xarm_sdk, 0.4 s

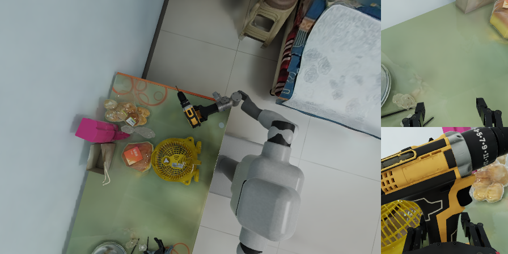R 341 -243 128, 78 61 14, 62 -73 -29, 49. L 368 433 194, 76 -29 -57, -38 -92 -4, 72. Camera 315 -116 1396, 2 -6 -100, -96 -27 0
right.set_servo_cartesian([340.6, -242.8, 127.8, -64.0, -71.5, -77.0])
right.set_gripper_position(570)
left.set_servo_cartesian([367.5, 432.9, 194.2, -176.1, -54.8, -25.8])
left.set_gripper_position(850)

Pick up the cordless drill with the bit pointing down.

right.set_servo_cartesian([337.0, -249.2, 118.2, -58.0, -69.9, -82.6])
right.set_gripper_position(68)
